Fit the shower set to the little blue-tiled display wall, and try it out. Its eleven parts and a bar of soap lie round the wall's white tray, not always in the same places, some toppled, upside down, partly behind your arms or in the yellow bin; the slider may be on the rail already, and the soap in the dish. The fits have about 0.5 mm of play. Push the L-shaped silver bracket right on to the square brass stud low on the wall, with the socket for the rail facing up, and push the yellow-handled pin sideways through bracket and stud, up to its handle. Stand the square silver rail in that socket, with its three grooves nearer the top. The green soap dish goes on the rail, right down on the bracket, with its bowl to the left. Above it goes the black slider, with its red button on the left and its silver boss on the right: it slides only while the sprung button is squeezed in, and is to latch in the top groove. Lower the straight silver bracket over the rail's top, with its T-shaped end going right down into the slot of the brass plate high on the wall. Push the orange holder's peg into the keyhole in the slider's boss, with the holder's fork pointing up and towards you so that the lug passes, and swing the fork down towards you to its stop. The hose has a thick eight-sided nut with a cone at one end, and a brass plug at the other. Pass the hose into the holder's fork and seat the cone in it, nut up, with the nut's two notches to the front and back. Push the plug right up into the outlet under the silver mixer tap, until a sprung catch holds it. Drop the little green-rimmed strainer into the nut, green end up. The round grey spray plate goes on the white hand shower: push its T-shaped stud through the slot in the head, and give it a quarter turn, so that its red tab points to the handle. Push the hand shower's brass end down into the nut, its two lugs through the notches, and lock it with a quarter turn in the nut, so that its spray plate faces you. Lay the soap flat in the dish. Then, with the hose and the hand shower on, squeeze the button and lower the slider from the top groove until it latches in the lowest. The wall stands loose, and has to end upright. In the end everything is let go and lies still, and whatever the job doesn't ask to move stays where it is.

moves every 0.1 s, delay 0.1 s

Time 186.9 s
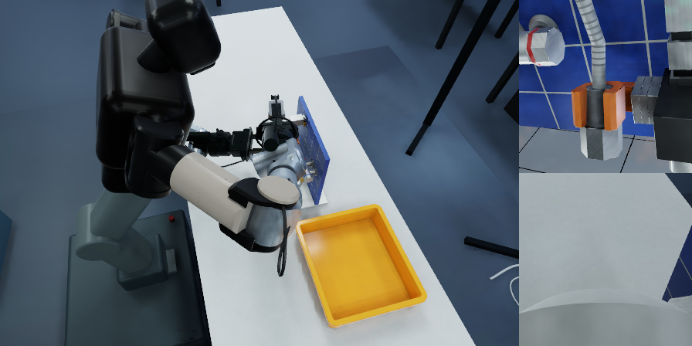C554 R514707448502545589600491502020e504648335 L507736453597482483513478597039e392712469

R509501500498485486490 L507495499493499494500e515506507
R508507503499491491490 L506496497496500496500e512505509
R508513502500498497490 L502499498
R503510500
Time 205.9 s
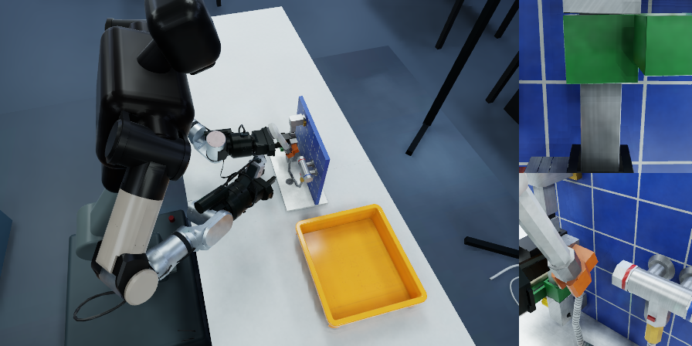C554 R507729415563525573576500435032e426692322 L525743463597510521479499598028e416716489

L501508500
L500505500
hold
hold
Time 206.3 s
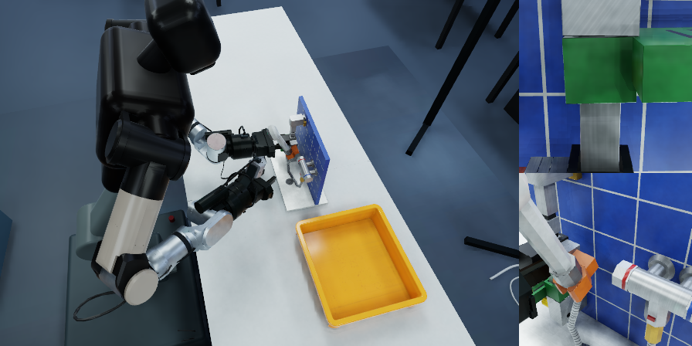C554 R507729415563525573576500435032e426692322 L526745463597509520480498598028e418716490

hold
L500503500
L500504500
L500504501
L500503501
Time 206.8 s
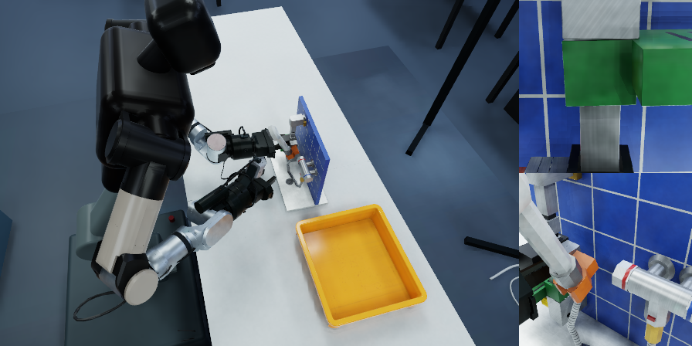C554 R507729415563525573576500435032e426692322 L526745463597509521479498598028e418716489

L500502501
L500502500
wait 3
L500501501501500500514
L500501501501500500514
L500501500500500500511
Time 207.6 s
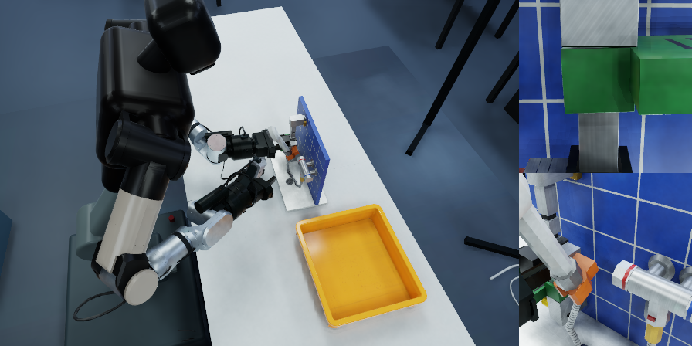C554 R507729415563525573576500435032e426692322 L526746463597509521479498598034e418716489

hold
hold
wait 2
L491499498
L483498496
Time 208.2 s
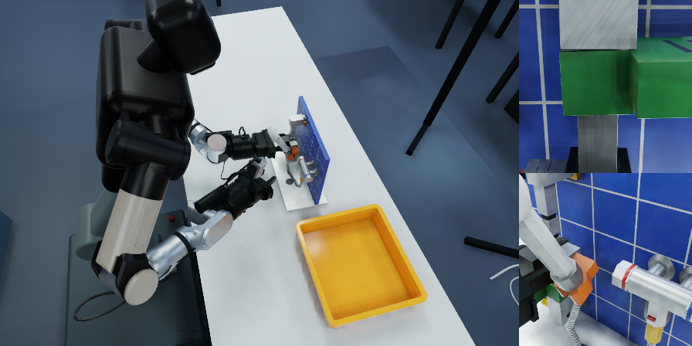C554 R507729415563525573576500435032e426692322 L525746463597509521479498598040e417716490

L471499496500501502500
L462498497500503503500
L459500504498508509500
L460500512498512514500
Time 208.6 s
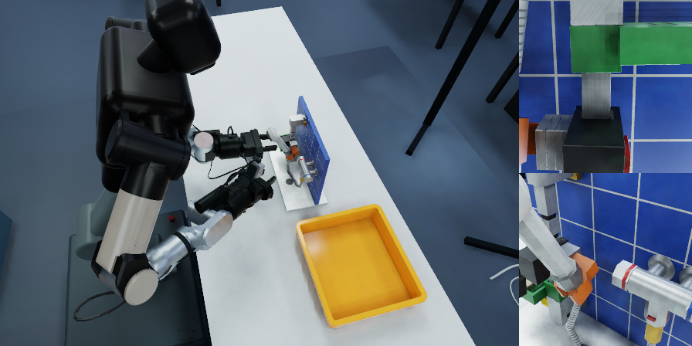C554 R507729415563525573576500435032e426692322 L513744462598513516484498599040e408714494

L466499515498511513500
L472499514498510512500
L481499509498508508500
L487499507499505505500
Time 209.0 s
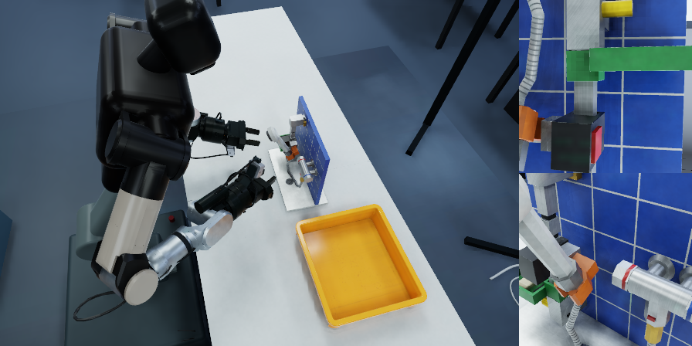C554 R507729415563525573576500435032e426692322 L500744467595531501500499600040e396705510

L493499503499502503500
L498499502
hold
hold
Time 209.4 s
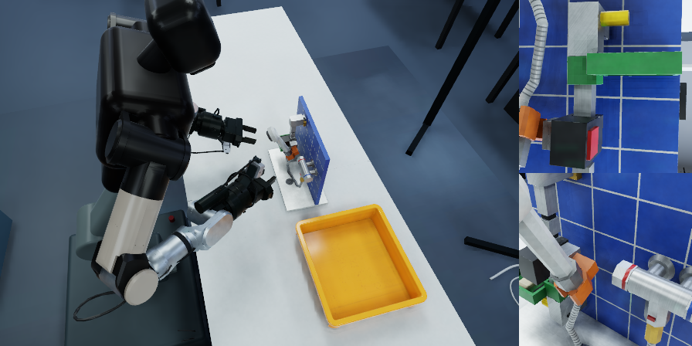C554 R507729415563525573576500435032e426692322 L498744468594535497503500600040e395702514

hold
hold
hold
hold
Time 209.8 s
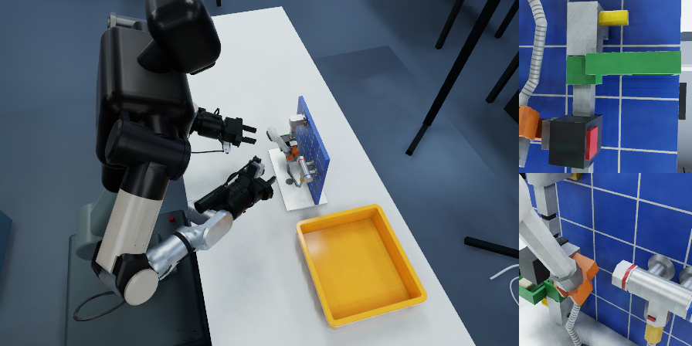C554 R507729415563525573576500435032e426692322 L498744468594535497503500600040e395702514

hold
hold
hold
hold
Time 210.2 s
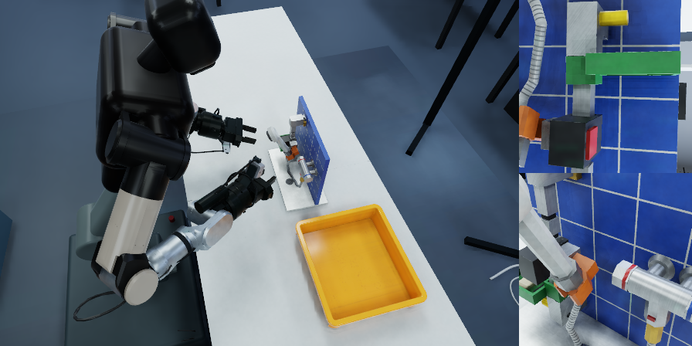C554 R507729415563525573576500435032e426692322 L498744468594535497503500600040e395702514

hold
hold
hold
hold
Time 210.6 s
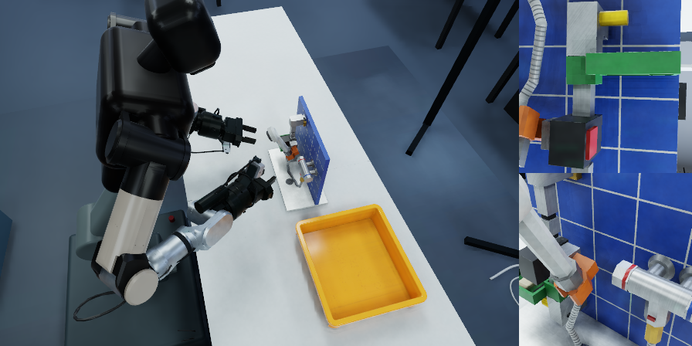C554 R507729415563525573576500435032e426692322 L498744468594535497503500600040e395702514

done
